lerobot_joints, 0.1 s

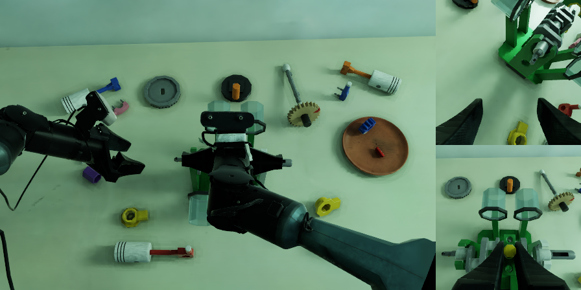R joints 59 106 -79 -47 56 85, 338 -12 192, 68 -5 -73, -6 -100 2, 13. L joints 6 105 -64 -49 62 85, 350 186 137, 12 -66 -74, -81 -49 31, 65. Camera 18 12 855, 44 0 -90, -2 -100 -1
{"right_j1.pos": 59.2, "right_j2.pos": 106.4, "right_j3.pos": -78.9, "right_j4.pos": -47.2, "right_j5.pos": 55.7, "right_j6.pos": 85.4, "right_grip.pos": 13, "left_j1.pos": 6.2, "left_j2.pos": 105.1, "left_j3.pos": -64.0, "left_j4.pos": -49.3, "left_j5.pos": 61.8, "left_j6.pos": 85.2, "left_grip.pos": 66}

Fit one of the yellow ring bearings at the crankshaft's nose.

{"right_j1.pos": 59.1, "right_j2.pos": 107.0, "right_j3.pos": -78.7, "right_j4.pos": -47.9, "right_j5.pos": 53.8, "right_j6.pos": 86.6, "right_grip.pos": 0, "left_j1.pos": 7.9, "left_j2.pos": 104.7, "left_j3.pos": -63.1, "left_j4.pos": -50.2, "left_j5.pos": 63.0, "left_j6.pos": 85.9, "left_grip.pos": 65}
